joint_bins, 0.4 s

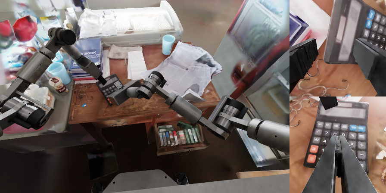R joints 156 -101 -112 -61 9 62 17, 602 92 44, 55 44 -71, 62 -79 -1, 0. L joints 15 90 -81 -48 -33 92 11, 689 184 48, 5 -31 -95, -72 -67 18, 59. Base. Head -5 57. Camera 174 -6 639, 54 -7 -84, -9 -100 2

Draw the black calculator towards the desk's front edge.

127 128 128 128 127 127 128 2 128 129 129 130 129 127 129 206 128 128 128 128 128
